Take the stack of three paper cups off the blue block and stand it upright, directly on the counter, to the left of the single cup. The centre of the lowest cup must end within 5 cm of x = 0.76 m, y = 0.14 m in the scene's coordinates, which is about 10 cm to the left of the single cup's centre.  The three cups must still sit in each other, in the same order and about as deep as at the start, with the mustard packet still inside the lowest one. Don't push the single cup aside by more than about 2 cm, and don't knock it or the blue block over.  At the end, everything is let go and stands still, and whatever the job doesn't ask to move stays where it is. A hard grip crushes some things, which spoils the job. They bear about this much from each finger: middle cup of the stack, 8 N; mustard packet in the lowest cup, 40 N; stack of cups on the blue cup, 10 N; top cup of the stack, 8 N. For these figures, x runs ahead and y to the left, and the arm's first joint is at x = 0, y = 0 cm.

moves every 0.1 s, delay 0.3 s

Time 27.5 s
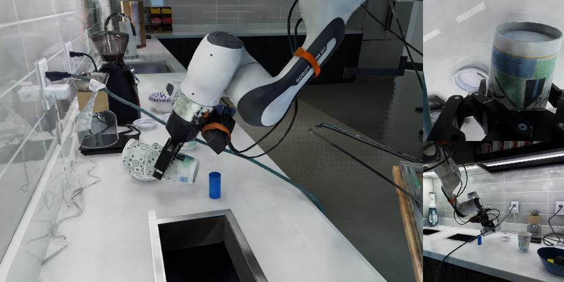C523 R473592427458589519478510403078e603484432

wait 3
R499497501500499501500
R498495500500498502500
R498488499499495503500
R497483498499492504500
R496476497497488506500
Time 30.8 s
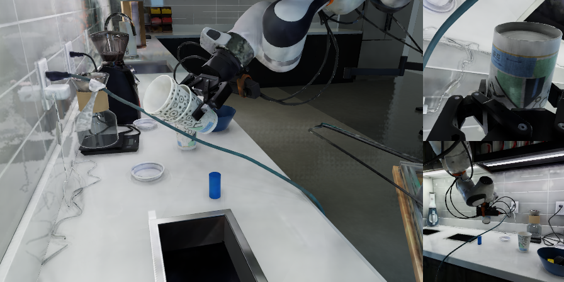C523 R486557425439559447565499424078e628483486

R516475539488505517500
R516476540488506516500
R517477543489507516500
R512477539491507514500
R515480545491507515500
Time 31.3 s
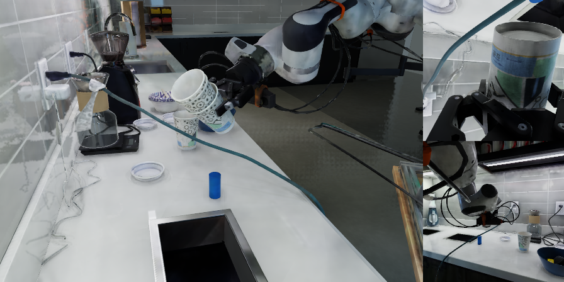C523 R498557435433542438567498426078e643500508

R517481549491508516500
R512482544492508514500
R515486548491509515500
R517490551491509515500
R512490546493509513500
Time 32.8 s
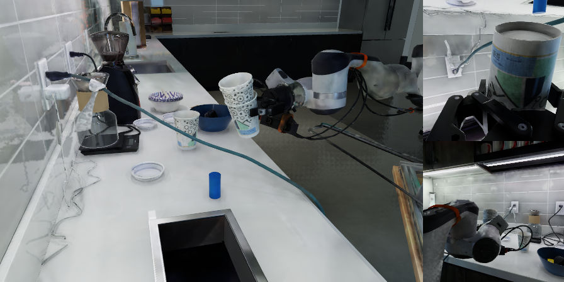C523 R520565461419501441559498419078e682553517

R507514544497509510500
R506517543497509509500
R503514539498508507500
R502512537498508506500
R502510534498507505500e508503496
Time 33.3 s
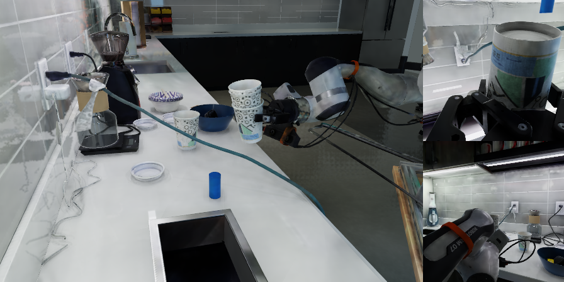C523 R524570467417488446554498416078e689559514

R502509533498507505500e507501497
R502509532499506504500
R502510531500506503500
R502508529500505502500
R503508528500505502500e505490500
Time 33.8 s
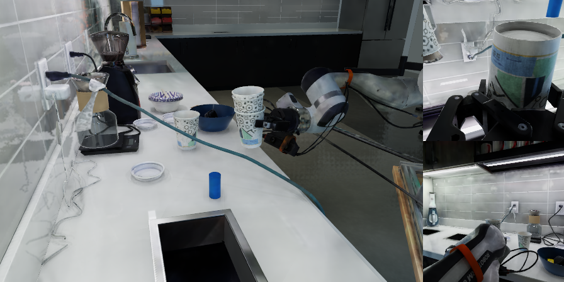C523 R525575471415481450551498414078e691560513

R503507528500505503500e504488501
R504509528500505503500
R503509526502504501500
R502508524502503500500
R502505522502503500500
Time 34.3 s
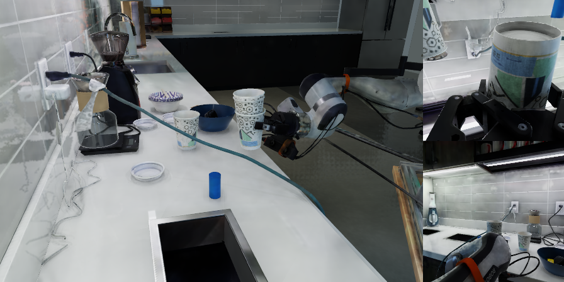C523 R526577474415477453548498413078e691560512

R502504521
R502504521
R502504520
R502503518
R502502512
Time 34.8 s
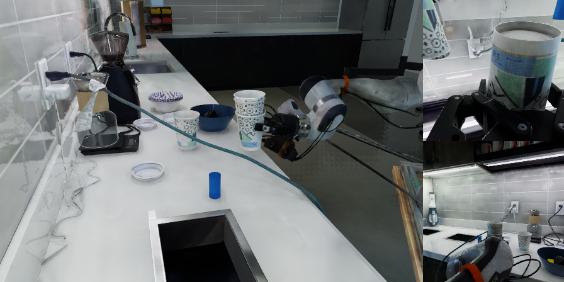C523 R526578475414477454547499412078e692560512

R501501506
hold
hold
R499499498
R499499498
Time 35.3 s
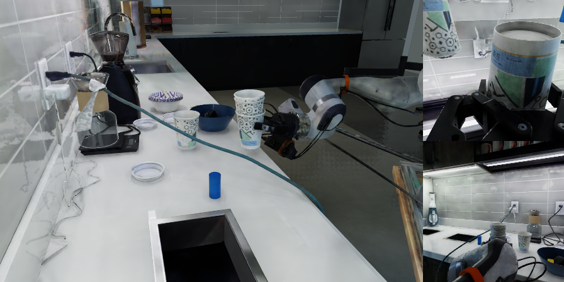C523 R527579480413478456545500411078e692558512

R499500498
R499500498
R499500498
R499500498
R499500498
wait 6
R501504502499500501500
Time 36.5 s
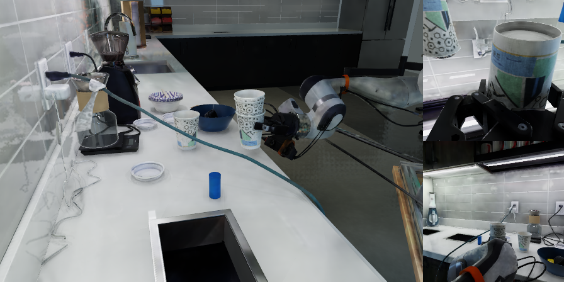C523 R527579480413477455546500411078e692558512

R502509502498500502500
R502514503498500504500
R501516504498500505500e495504501
R500514504499501505500e494502502
R498513504499501504500
R497511503
R497509502
R498509502e492494505
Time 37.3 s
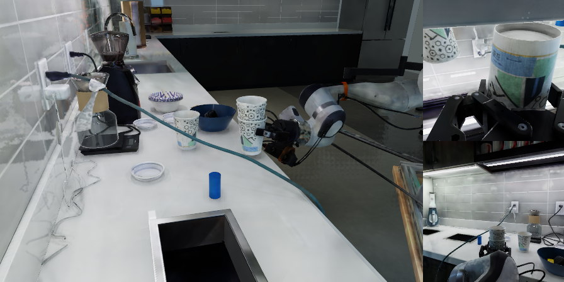C523 R528584480414474456546499411078e692559512

R498509502e492494505
R498509502
R499508501
R500507502
R500507502
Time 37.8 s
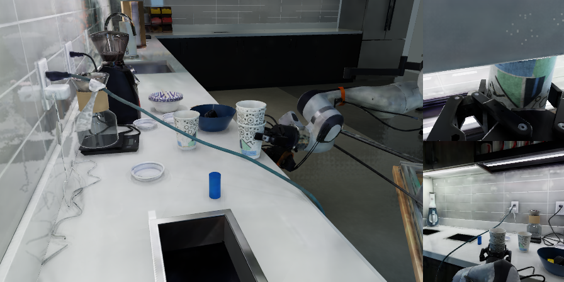C523 R527587480414472457545498411078e691560513

R500507501
R500507501
R500506501
R500504500
hold
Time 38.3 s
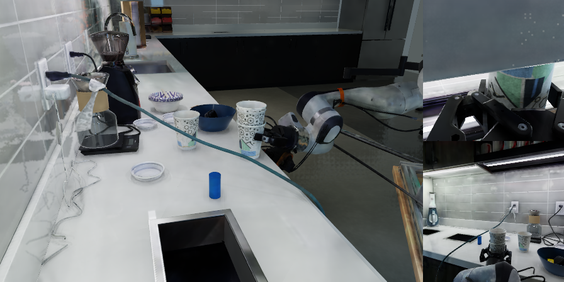C523 R527588480414471457545499411078e690560513

hold
hold
hold
hold
hold
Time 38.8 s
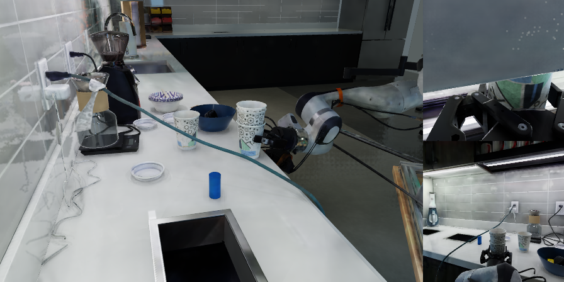C523 R527589480414472456545500411078e689559514

hold
hold
R500499500500500500506
R500499500500500500506
R500499500500500500505
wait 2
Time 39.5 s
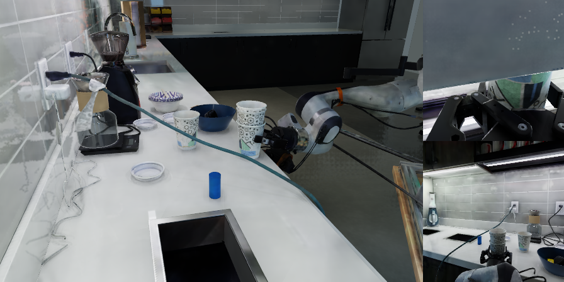C523 R527589480414472456546500411081e689558514

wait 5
R503499501
R505499502
R511499505
R516499508
R524499512
R530499513
R530499511501499496500e522467495
R527498508503498492500e520460496
R525496506506497486500
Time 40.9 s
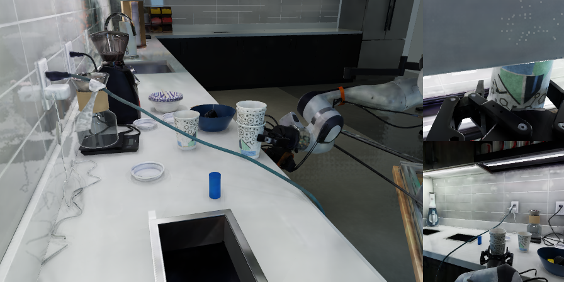C523 R529588483414472457545500411084e691556513

R524493505508497482500
R524493505510498478500
R524495504511499476500
R523499502511501474500e512430486
R522502502511503474500e509434484
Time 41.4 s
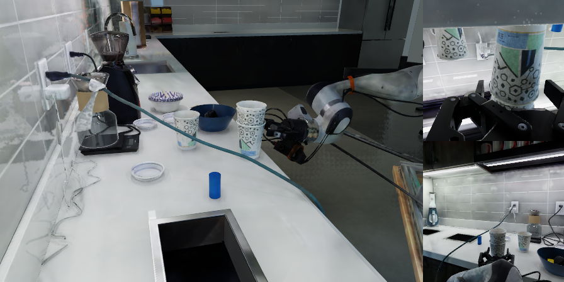C523 R536586487412481456545501411084e697545512

R519503501510505475500
R517504501509507476500
R514505501509509477500
R512505501508510477500
R510504501508511478500
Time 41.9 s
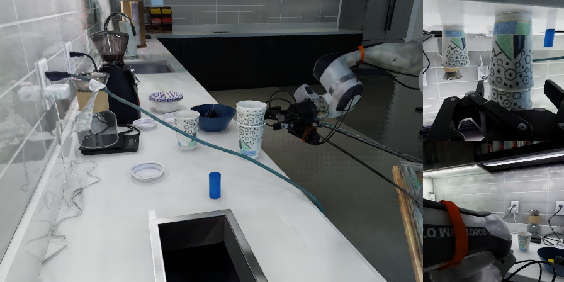C523 R541584488410510457543501410084e700524509

R509504502507512478500
R506504502507513479500
R503503502506513479500
R500502502505513481500
R498500503504513482500
